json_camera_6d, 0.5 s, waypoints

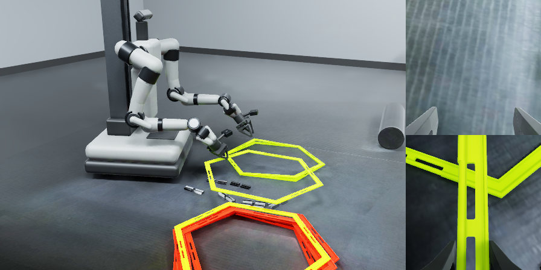R 114 109 1990, 52 59 62, 58 28 -76, 23. L 273 -8 2192, 62 78 11, -27 34 -90, 52. Base. Camera 897, 0 -94 -34
{"right": {"position": [0.114, 0.109, 1.990], "rotation": [0.623, -0.757, 0.196, 0.582, 0.281, -0.763], "gripper": 0.023}, "left": {"position": [0.273, -0.008, 2.192], "rotation": [0.737, -0.530, -0.419, -0.268, 0.340, -0.902], "gripper": 0.052}, "base": [0.000, 0.000, 0.000]}

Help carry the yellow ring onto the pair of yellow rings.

{"right": {"position": [0.100, 0.063, 2.119], "rotation": [0.550, -0.787, 0.279, 0.699, 0.252, -0.669], "gripper": 0.000}, "left": {"position": [0.273, -0.008, 2.192], "rotation": [0.736, -0.530, -0.420, -0.268, 0.341, -0.901], "gripper": 0.054}, "base": [0.000, 0.000, 0.000]}
